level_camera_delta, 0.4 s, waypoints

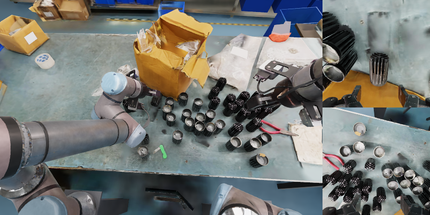R 311 442 258, -5 96 26, -99 0 -16, 70. L -65 655 465, 35 82 45, -92 21 33, 66. Camera 750, -2 87 50, 100 2 0

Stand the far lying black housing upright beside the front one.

R500500500 L513566495500499500499
